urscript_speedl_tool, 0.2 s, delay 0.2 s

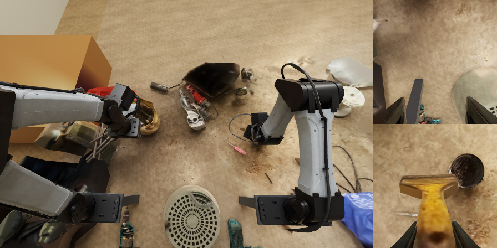R 338 810 269, 24 90 37, 88 -5 -47, 29. L -224 610 202, 0 100 3, 100 0 -1, 55. Camera 1045, -1 93 37, 100 1 0

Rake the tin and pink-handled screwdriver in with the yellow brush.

speedl(in_tool([-0.059, -0.116, -0.037, 0.33, 0.18, -0.41]), a=5) # right
rq_move(186) # right
speedl(in_tool([0.000, 0.000, 0.000, 0.00, 0.00, 0.00]), a=5) # left
rq_move(111) # left
